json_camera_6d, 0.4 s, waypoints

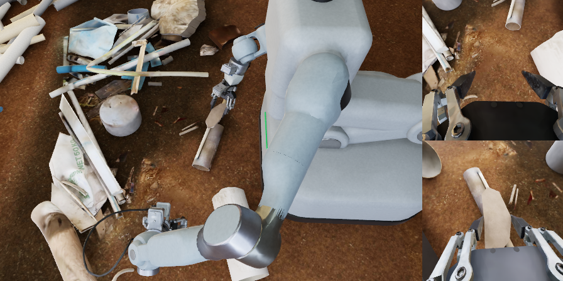R 26 -117 1462, -34 78 53, -75 -57 34, 61. L -147 259 1185, 4 -8 100, 100 5 -4, 98. Camera 1304, 0 -51 -86
{"right": {"position": [0.026, -0.117, 1.462], "rotation": [-0.566, 0.278, -0.776, -0.749, -0.567, 0.343], "gripper": 0.061}, "left": {"position": [-0.147, 0.259, 1.185], "rotation": [0.048, -0.996, -0.082, 0.998, 0.051, -0.038], "gripper": 0.098}}

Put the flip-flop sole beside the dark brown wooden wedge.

{"right": {"position": [0.068, -0.246, 1.529], "rotation": [-0.658, 0.182, -0.731, -0.626, -0.672, 0.397], "gripper": 0.021}, "left": {"position": [-0.147, 0.259, 1.185], "rotation": [0.047, -0.996, -0.080, 0.998, 0.050, -0.036], "gripper": 0.099}}
